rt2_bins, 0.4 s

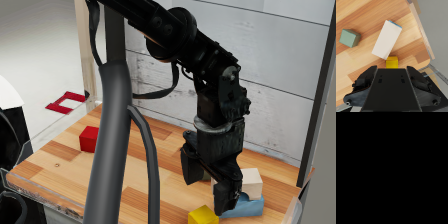R 232 -111 73, 2 -1 -100, -49 -87 -1, 55. Camera -136 -258 436, 74 40 -54, 48 -88 0

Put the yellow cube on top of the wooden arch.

0 128 128 120 127 128 135 1
